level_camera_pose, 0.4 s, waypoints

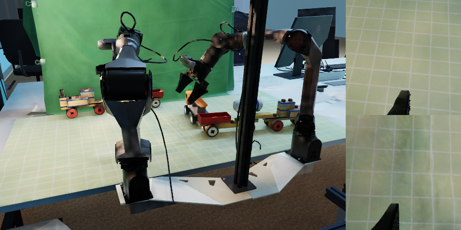R 45 298 985, -57 80 -17, -38 -8 92, 99. L -190 231 922, -32 69 65, 91 4 41, 72. Camera 499, 0 36 93, 100 0 0
R511574496443580483462492592099 L453558481468569565591504541072

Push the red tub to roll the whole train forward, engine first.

done
